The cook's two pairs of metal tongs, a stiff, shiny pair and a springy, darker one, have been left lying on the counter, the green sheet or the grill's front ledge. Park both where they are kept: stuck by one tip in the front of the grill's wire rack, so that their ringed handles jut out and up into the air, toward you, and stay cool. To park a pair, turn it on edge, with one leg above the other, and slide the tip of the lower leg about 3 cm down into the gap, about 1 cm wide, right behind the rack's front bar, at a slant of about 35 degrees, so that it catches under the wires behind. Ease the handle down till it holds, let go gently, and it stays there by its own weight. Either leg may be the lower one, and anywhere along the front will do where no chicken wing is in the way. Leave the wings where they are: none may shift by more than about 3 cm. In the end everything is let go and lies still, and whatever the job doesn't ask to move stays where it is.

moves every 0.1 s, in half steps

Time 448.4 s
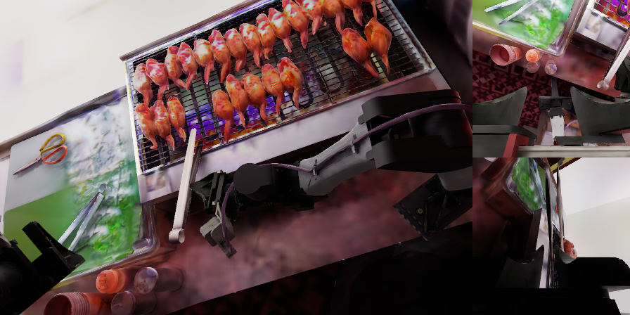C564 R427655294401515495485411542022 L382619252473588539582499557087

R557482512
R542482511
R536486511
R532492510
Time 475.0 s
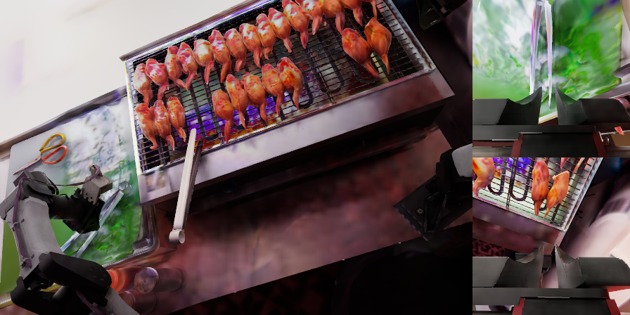C564 R554630362474590534581502558022 L339688284503600508582503443026

L504530501
L506528500
L504528501
L506528500
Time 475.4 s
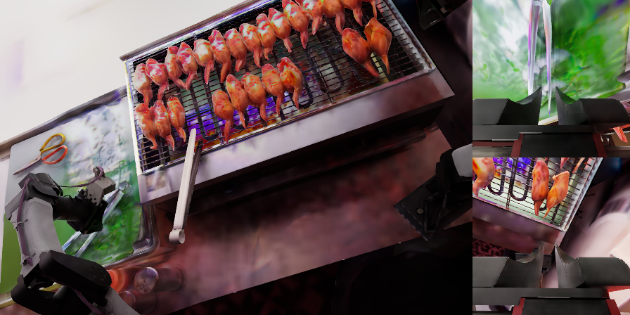C564 R554630362474590534581502558022 L339691284503600508582502443026

L504522501
L506516500
L504514501
L504512501
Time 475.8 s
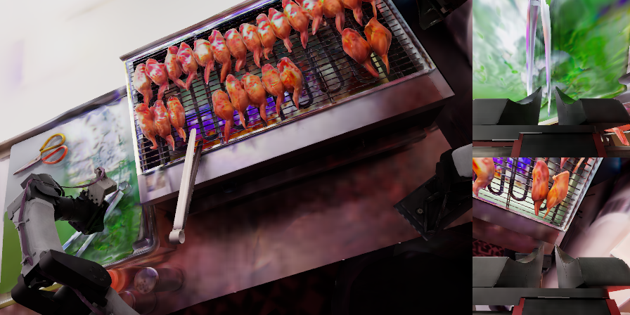C564 R554630362474590534581502558022 L340692284503600508582502443026

L504510501
L504510501
L504510501
L502508501
L502508501
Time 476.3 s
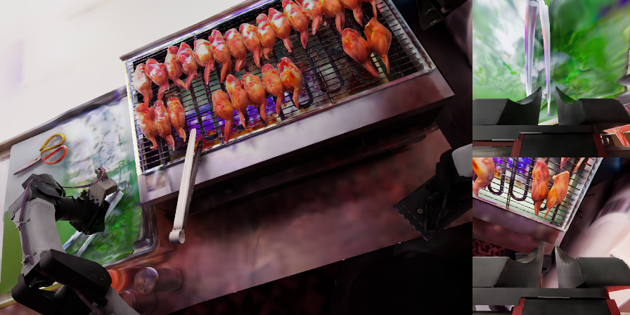C564 R554630362474590534581502558022 L340693284504600508582502443026

L502504501
L502504501
L502504501
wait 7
L502502499499500498474
L502502499499500498474
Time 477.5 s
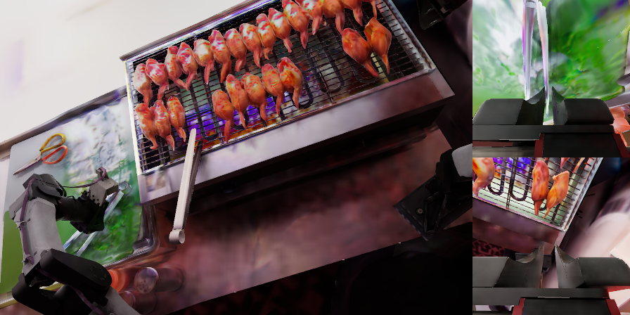C564 R554630362474590534581502558022 L341693284504600507582500443007

L497502503502502499490
L495502503
L495502503
L495502503
L496488501
L498474501503500503498
L498460501
L500446500505500505498
L500432500506500507498
L500420500506500509498
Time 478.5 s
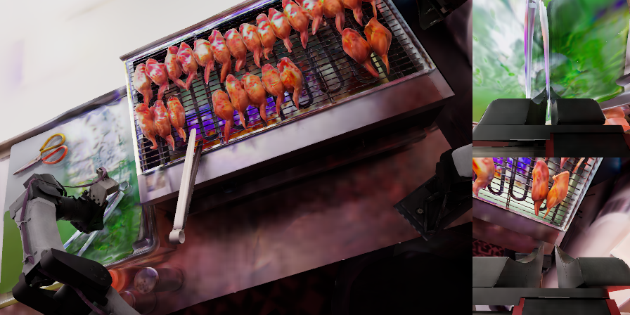C564 R554630362474590534581502558022 L341693284505600507582500443004

L498420501508500508498
L495422503509500510498
L491422506509500512498
L491422506509500512498
L491422506509498512498
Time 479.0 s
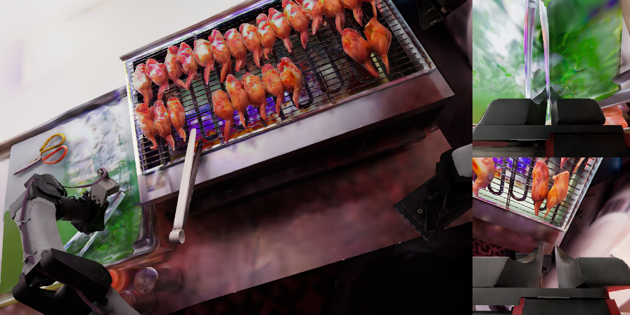C564 R554630362474590534581502558022 L342693283507600506582498442004

L491422506509498512498
L488424508510498514498
L488432508509498512498
L491450505507498511498
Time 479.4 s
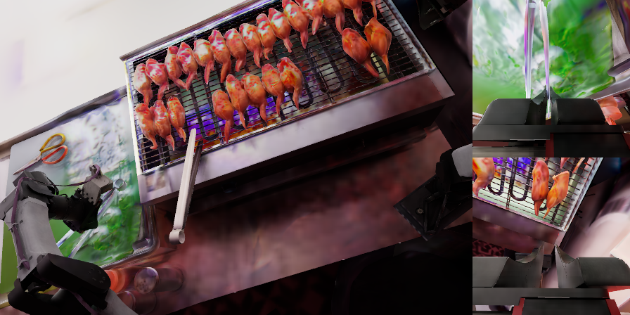C564 R554630362474590534581502558022 L341684284503599510582503442004

L494478500
L498502494
L502514493
L502514493
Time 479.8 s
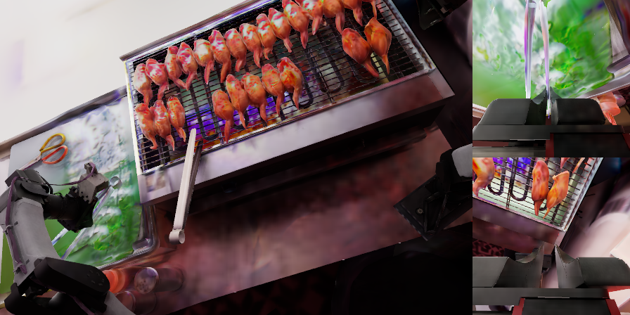C564 R554630362474590534581502558022 L341681285501599511582506443004

L502514493
L503514495
L503514495
L503512495
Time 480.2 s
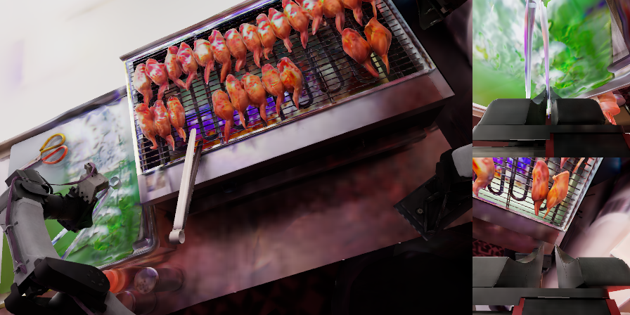C564 R554630362474590534581502558022 L340682284500599511582506443004

L503512497
L503512497
L501510498
L502508499
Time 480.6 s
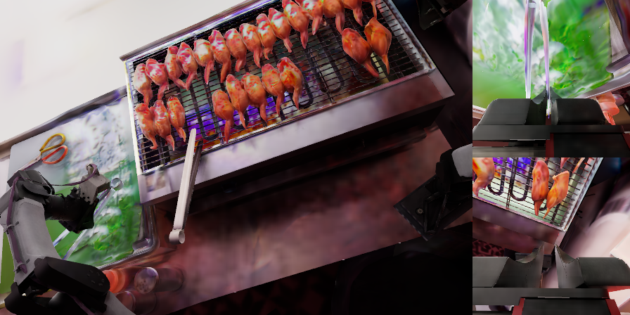C564 R554630362474590534581502558022 L341682284501600510582505443004

L501504502
L498504501
L500504500
L498504501
L500504500
L500504500
L498504501
L498504501
L500504500
L500504500
L502482499
L503462497501500498498
L510434499508502498498
L512410507516502500498
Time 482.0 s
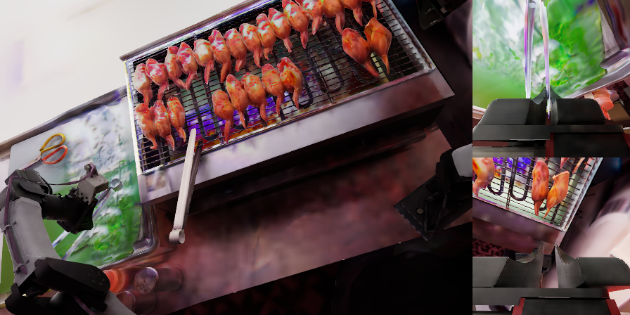C564 R554630362474590534581502558022 L343680282504600507582501443004

L531388514526506495498
L544360523538508496498
L561336535549512497498
L550358532544512501498
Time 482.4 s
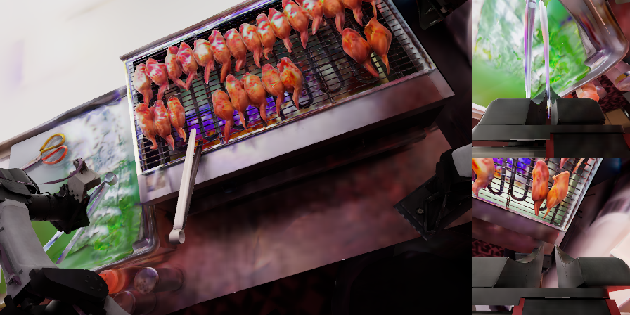C564 R554630362474590534581502558022 L348667284509598518581504442004

L567364532543516499498
L590382534542522493498
L613384536544526488498
L629380540547530489498
